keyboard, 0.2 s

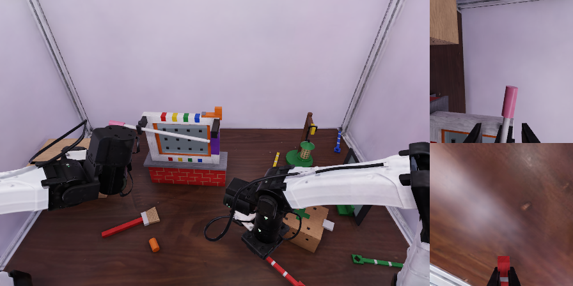R 112 613 307, 0 100 -1, 74 0 68, 9. L -259 383 489, -30 16 94, 1 -99 17, 38. Camera 663, -1 64 77, 100 1 0

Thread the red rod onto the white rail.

R> a1 x9
